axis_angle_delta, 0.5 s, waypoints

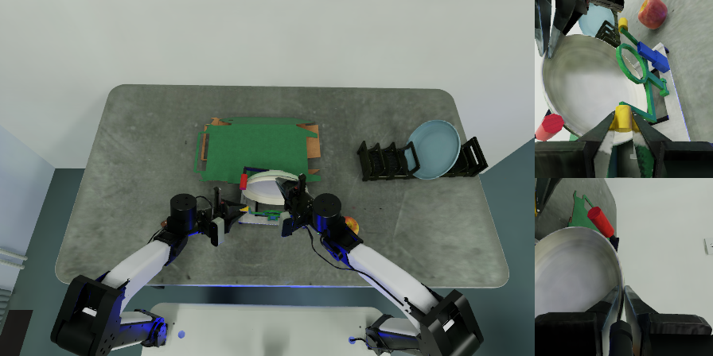R 373 -25 212, 74 62 -25, 34 -3 94, 5. L 324 75 128, 42 -84 -35, -60 3 -80, 16. Camera 15 13 959, 44 -1 -90, 2 -100 2

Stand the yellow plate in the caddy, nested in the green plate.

right position: 0.3 0.0 -0.1; rotation: 0.18 -0.24 -0.95 0.5; gripper: 2.7
left position: 0.0 0.0 0.0; rotation: -0.50 0.86 0.06 0.1; gripper: 0.0
